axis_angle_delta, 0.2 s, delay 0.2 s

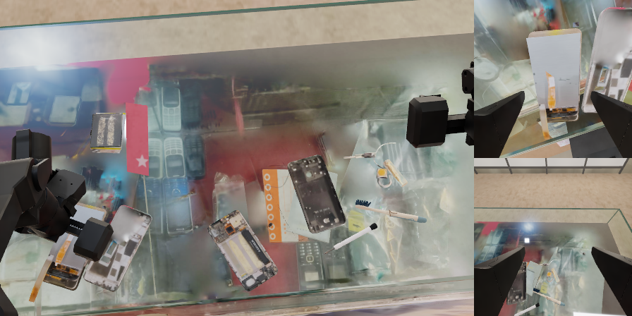R 345 -289 299, 78 3 -63, 3 -100 -1, 86. L 275 322 39, -3 0 -100, -43 -90 2, 85. Camera -6 49 920, 42 -4 -91, -9 -100 0

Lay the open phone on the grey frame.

right position: 0.0 0.0 0.0
left position: 0.1 0.0 1.1; rotation: -0.02 -0.03 -1.00 10.1; gripper: 8.3
